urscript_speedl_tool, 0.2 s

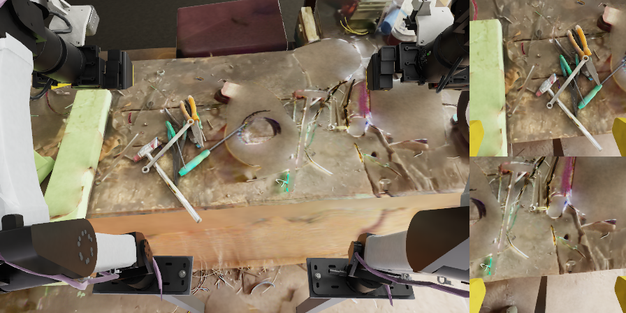R 283 410 389, 2 90 44, 100 -1 -3, 94. L -264 387 399, 1 86 51, 100 1 -3, 94. Camera 710, -4 86 51, 100 4 0

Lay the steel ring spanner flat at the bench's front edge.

speedl(in_tool([0.000, 0.000, 0.000, 0.00, 0.00, 0.00]), a=5) # right
rq_move(0) # right
speedl(in_tool([-0.021, 0.013, 0.048, -0.09, -0.09, 0.14]), a=5) # left
rq_move(16) # left
